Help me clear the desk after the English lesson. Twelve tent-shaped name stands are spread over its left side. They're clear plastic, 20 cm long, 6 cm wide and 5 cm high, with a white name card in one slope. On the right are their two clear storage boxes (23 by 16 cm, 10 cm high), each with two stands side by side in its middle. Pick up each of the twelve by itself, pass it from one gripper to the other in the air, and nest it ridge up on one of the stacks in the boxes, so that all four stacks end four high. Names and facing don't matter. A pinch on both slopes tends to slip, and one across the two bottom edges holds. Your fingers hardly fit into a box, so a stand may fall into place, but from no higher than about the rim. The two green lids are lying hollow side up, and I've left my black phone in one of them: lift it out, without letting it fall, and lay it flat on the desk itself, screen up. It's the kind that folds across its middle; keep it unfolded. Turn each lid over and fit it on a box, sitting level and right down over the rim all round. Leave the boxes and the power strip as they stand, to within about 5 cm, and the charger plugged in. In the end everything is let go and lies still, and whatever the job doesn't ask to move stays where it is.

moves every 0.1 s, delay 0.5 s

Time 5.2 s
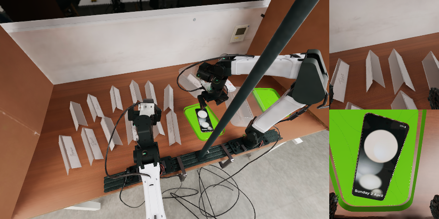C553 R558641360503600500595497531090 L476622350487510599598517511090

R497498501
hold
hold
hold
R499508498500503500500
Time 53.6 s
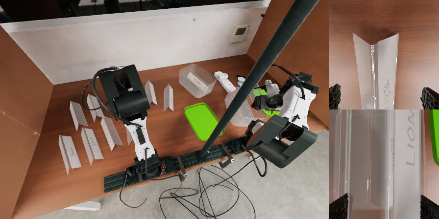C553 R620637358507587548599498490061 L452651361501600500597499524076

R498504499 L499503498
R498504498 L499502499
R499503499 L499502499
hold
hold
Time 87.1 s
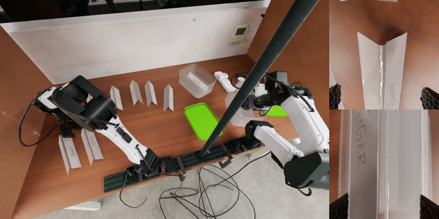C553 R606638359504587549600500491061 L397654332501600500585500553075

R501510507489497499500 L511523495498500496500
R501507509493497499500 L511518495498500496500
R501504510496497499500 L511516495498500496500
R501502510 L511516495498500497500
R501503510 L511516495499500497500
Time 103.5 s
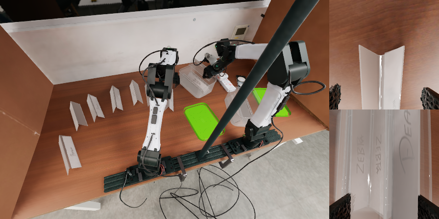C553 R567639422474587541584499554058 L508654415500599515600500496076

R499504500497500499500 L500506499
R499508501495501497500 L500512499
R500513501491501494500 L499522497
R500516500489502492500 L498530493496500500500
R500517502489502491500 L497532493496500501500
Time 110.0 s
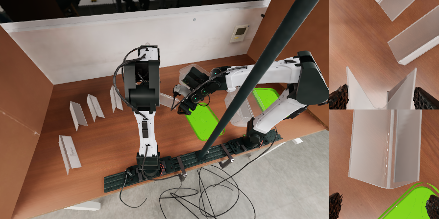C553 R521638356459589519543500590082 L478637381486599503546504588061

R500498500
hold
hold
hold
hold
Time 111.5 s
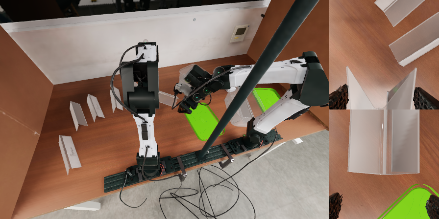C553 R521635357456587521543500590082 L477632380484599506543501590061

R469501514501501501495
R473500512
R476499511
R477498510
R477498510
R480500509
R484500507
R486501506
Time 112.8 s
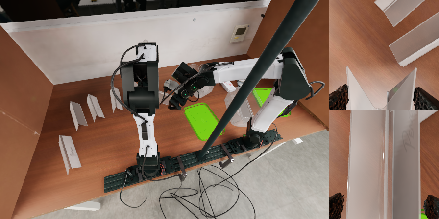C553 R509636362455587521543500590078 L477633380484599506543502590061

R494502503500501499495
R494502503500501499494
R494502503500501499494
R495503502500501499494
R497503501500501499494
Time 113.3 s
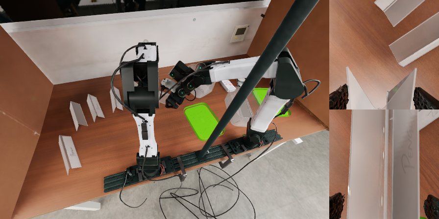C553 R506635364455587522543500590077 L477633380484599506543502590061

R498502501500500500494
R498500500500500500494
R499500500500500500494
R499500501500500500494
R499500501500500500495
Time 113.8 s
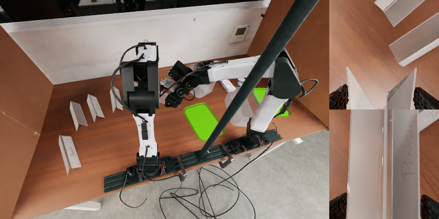C553 R505636364455587522544500590066 L477633380484599506543502590061

R499500501500500500495
R500500501500500500507
hold
hold
hold
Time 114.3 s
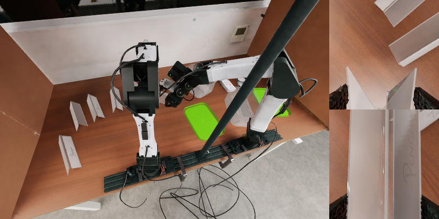C553 R504636364456587522544500590061 L476633380484599506543502590061

L501500500500500499516
L501500499500500499516
L501500500500500499509
R500498500
R500498500
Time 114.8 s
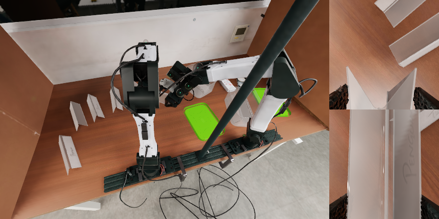C553 R504636364456587521544500590061 L476633380484598506543502590061

R500498500
R509498496 L491500503
R517498492 L481500507
R530498487 L468502501500502500500
R539497483 L461505493499504500500
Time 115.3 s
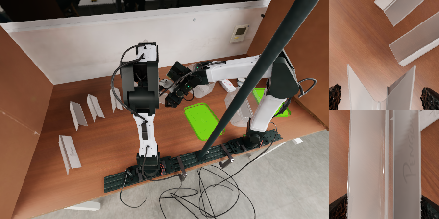C553 R504637364456587521544500590061 L477633380484599506543501590076

R540495482 L461507487499506499500
R541497486501504502500 L463509480499508499500
R543499490501507501500 L465507475499509499500
R545502492500509501500 L466503473500510499500
R536502495500508501500 L475499480501508499500
R538504498500511500500 L475500480501509499500
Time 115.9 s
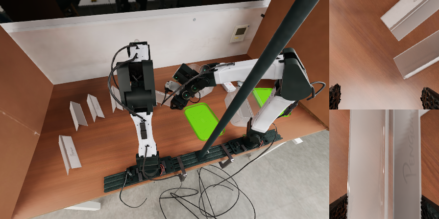C553 R513637361457588521544500590061 L467633381485599505542502591076

R543506500499514499500 L473502479501509499500
R550507500499517498500 L467504474501509499500
R540505502499514499500 L475502479501508500500
R539506502500514499500 L476502479501509499500
R543509501499515499500 L474502479501509499500
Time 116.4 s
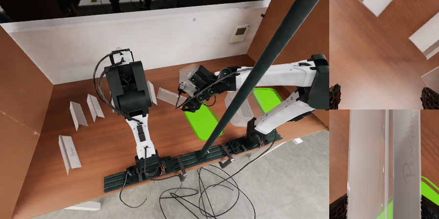C553 R526635356456586525549500587061 L452637373488599502548504588076

R549510500499517499500 L468503475501509499500
R538507501500514499500 L476502480502508500500
R538508501500514499500 L477504480501509500500
R542510500499515498500 L475505478501509499500
R548511500499517498500 L468506475501509499500
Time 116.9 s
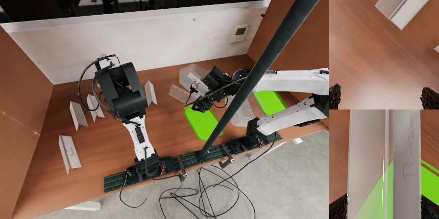C553 R540634357461586532563500578061 L440640365491600502554504584076

R536508500499514499500 L476507480500508499500
R536509500499514499500 L476509481499509499500
R540511499499515499500 L473512481499509498500
R546512499499516499500 L465512478500509498500
R535510499499512499500 L471507486501508499500
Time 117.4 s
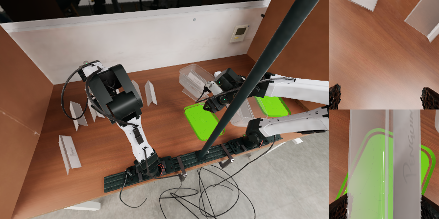C553 R556635357467586538576500565061 L427641356492600503559503581076

R534511498499512498500 L470504488502509500500
R537512496498512498500 L468504487502509500500
R543513496498513498500 L463507480501509500500
R531511496498509499500 L472506484500508500500
R529512495497507499500 L473506484500508499500
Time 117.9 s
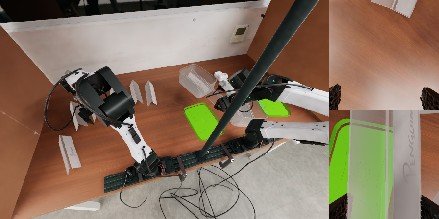C553 R570634358474586545587501549061 L415645346496600500564502577076

R532514494496507499500 L469505484500508499500
R538513493497509499500 L464507478500508499500
R525512493497503499500 L473507482500507499500
R522512493497501500500 L473507483500508499500
R525513494497503501500 L470506482500508499500
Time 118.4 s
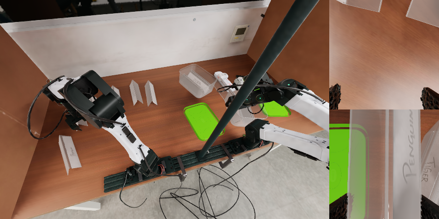C553 R585634359484585551596500529061 L403647339497600501569502572076

R530513494497505501500 L465507479500508499500
R519512494498500502500 L473507481500507498500
R513512495498498502500 L477507485501507499500
R510512497498497503500 L480505489501506499500
R509512497498498503500 L481504489501505500500
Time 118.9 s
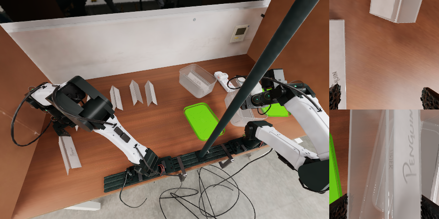C553 R601634359497585552600498508061 L390650332498600500574501567076

R507511499498498504500 L483505490501504499500
R505509500500498503500 L487505491501504499500
R503507501500498503500 L488504493501503500500
R502506501501499503500 L491504494501503499500
R502506502501499503500 L491503494
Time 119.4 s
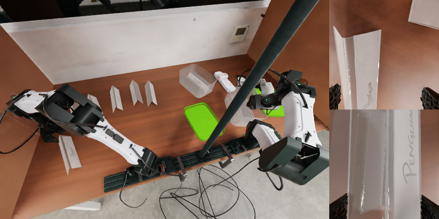C553 R614635358506586551600497494061 L380652325500600499578501562076

R503505502502500502500 L491504494
R503505502502500502500 L491504494501502500500
R501504502502499503500 L493504495
R498505502501498503500 L496503497
R496504502501497503500 L498503498
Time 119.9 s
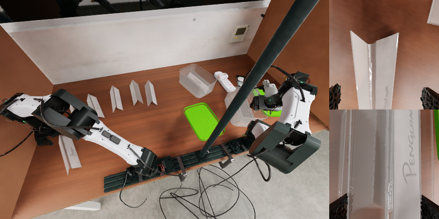C553 R618637358506587548600497491061 L375653322501600499580500559076

R496503502502498502500 L499503498
R496503502502498502500 L499503498
R496503502502498502500 L499502499
R496504502502499502500 L499502499
R496504500
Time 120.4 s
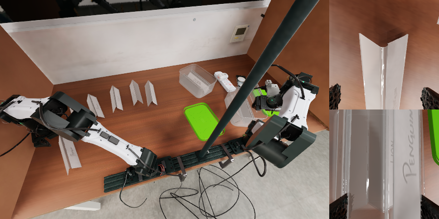C553 R620637358507587548599497489061 L372653321500600499582501558076

R497504499
R498503499
R499502499
hold
hold
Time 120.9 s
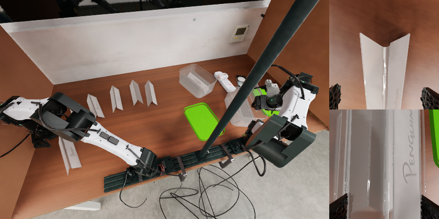C553 R620637358506586550600498491061 L372654320501600499582500558076

hold
R500504500496500501500 L501505500
R500508500492501501500 L501511500
R501513500487502501500 L503521500
R503515500484503500500 L507531499
R505515500483505499500 L510533498499500496500
R507514500483505498500 L511531498498500496500
R508511501485505497500 L509526498499500497500
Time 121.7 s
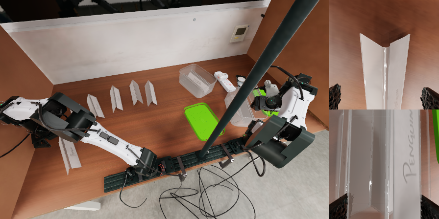C553 R619638358504587549600500491061 L372654321500600500582500558076

R509507503488505496500 L509522498
R510504506493504495500 L508519499
R509503507498502495500 L507518499
R507500506500501496514 L508515499499500498495
R505499503499500497511 L508513499499500497495
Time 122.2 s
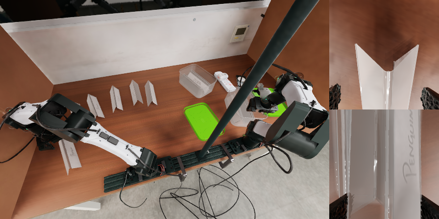C553 R617646357499596529599504491061 L372663321500600500582500558076

R503500501498500497505 L508510499499500497494
R503500501498500497500 L507508499499500498494
R503499501499500497500 L506507499499500498494
R504499501 L507507499499500498494
R503499501 L505506499499500499494
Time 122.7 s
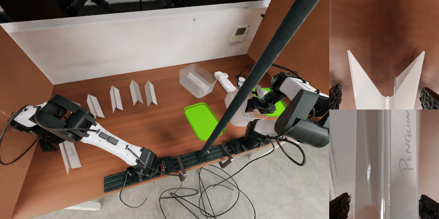C553 R619650359500598521599502487069 L372667321500600500582500558073

R503499501 L506505499499500498494
R502498502 L506506499499500498494
R501498502 L506505499499500498495
R501498502 L506505499499500498495
R501488502 L506497499499500498507
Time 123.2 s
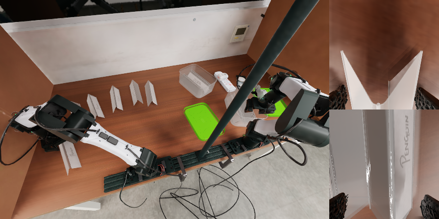C553 R619650359501598520599502487072 L372667320500600500582500558062

R501479502 L505488499
R497460502501499500511 L505467499499498499500
R494448501501498500511 L502447500499496500500
R480459503504493500506 L496437506501494505500
R468477503506489501500 L493435512502491510500
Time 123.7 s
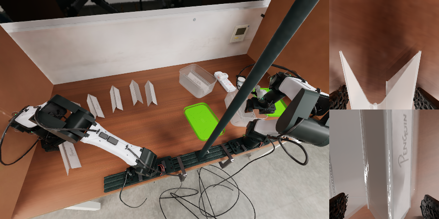C553 R619650358502598519599500487072 L372667320500600500582500558061

R459491499504487503500 L502437514502490509500
R472496497501493503500 L499445512502492509500
R472499496501494503500 L506453520502493510500
R467501495501491503500 L518462525502492509500
R460502495502488503500 L531466528501491507500
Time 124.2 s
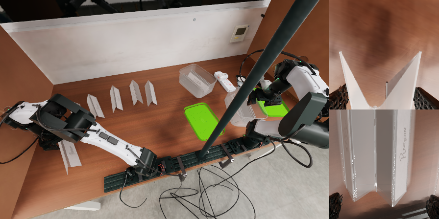C553 R615635360501598521600500494082 L377660319509600497580495560061

R473504494500494502500 L522471523502493507500
R475507495500495502500 L522474521502492507500
R472508495500493502500 L526477521502491506500
R465509494500489502500 L534477525501491505500
R477509494499494501500 L522476522502493506500
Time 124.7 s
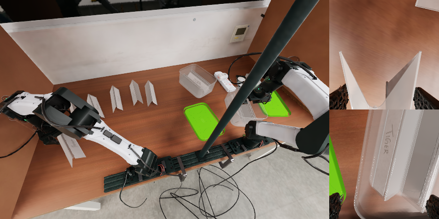C553 R600633360494597525599502514082 L383650323508600497574496568061

R477510494499494501500 L522477521502492507500
R474510495499492500500 L525479521502491506500
R467511494500489500500 L534478524502490505500
R479510494499493499500 L523478521502492506500
R480510495499493499500 L523479520503491507500
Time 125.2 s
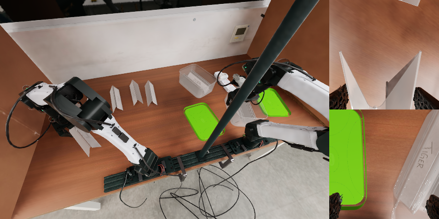C553 R586632360486595528595505531082 L396647331507600497569497573061

R476510496500491500500 L526480521503490506500
R468510496500488500500 L534480525502490505500
R480509495499492499500 L523480520503492505500
R480508496500492499500 L524481519503491505500
R473504498502489500500 L528482520503490505500
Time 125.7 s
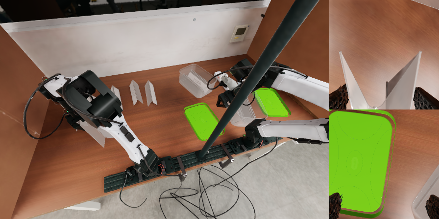C553 R573633360479594528589506546082 L407645338506600496563499578061

R466505498502486500500 L535481525503490505500
R477503499501490500500 L524481520503492506500
R475499501503490501500 L523482519503491505500
R469497501504487502500 L527483520503490505500
R462498501504484502500 L535483524503490505500
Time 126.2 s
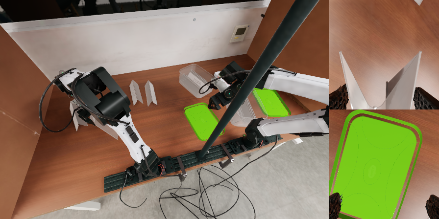C553 R562635359474593526581506559082 L419644344506600495556500583061

R475499500503488501500 L526482518504491505500
R473499499502487501500 L524482517504490505500
R467498499503485502500 L528483519504489504500
R459499499503482502500 L536483523503490504500
R472500498502486501500 L526483517503491504500
